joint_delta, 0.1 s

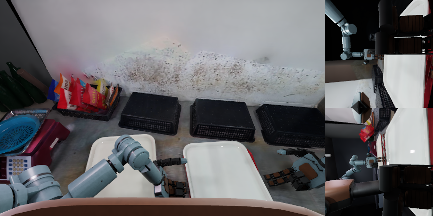R joints 134 -56 66 49 58 -95 -101, 355 -491 168, 8 97 22, 49 -23 84, 142, tips -79 -43 124, -123 -201 95, -100 -216 88, -14 -81 62, 5 -92 53. L joints -119 -107 -47 60 -21 -80 40, 318 -97 165, 21 -95 23, -38 -29 -88, 141, tips -81 49 120, -115 206 91, -90 218 87, -12 82 60, 8 91 51. Torso joints 296. Base. Camera 59 -1 806, 71 0 -70, 0 -100 0

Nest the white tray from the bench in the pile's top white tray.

R497500500506500500504502t500500500i500500500m500500500r500500500l500500500 L500501500500499500500504t500500500m500500500 B500500500
